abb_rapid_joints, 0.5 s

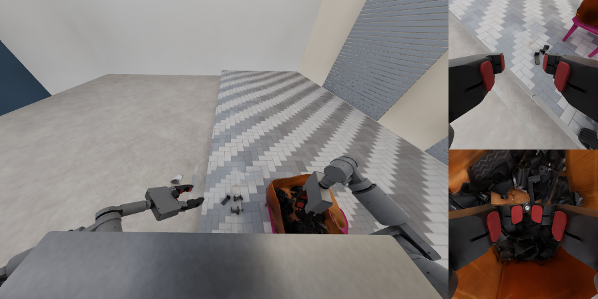R joints 127 -65 56 91 40 -109 -39, 443 -471 209, -1 0 -100, -94 33 1, 3. L joints -73 -53 133 -120 -7 34 -10, 526 184 224, 50 -56 -66, -74 -67 1, 106. Torso joints 85. Base. Camera 135 -3 1022, 72 0 -70, 1 -100 1
T_ROB_R: MoveAbsJ [126.8,-65.1,56.4,90.9,40.5,-109.2,-38.6], vmax, fine, tool0;
T_ROB_R: g_MoveTo 2.8;
T_ROB_L: MoveAbsJ [-73.3,-53.5,133.5,-120.1,-7.4,33.7,-9.8], vmax, fine, tool0;
T_ROB_L: g_MoveTo 106.0;
Set_torso [84.9];
Set_base [0.0,0.0,0.0];

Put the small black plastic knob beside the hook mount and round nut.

T_ROB_R: MoveAbsJ [128.9,-65.1,56.4,91.1,41.3,-111.1,-39.3], vmax, fine, tool0;
T_ROB_R: g_MoveTo 1.6;
T_ROB_L: g_MoveTo 105.9;
